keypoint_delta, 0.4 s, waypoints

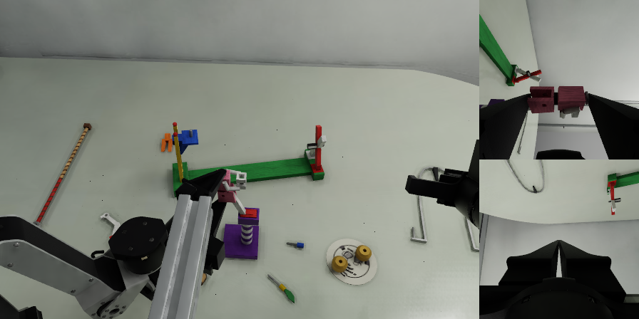R 318 441 356, 18 58 80, -98 1 22, 0. L -31 515 395, 55 1 84, -1 -100 2, 70. Camera 708, 0 75 67, 100 0 0

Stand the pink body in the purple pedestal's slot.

R500500500 L500499500501489500500513499
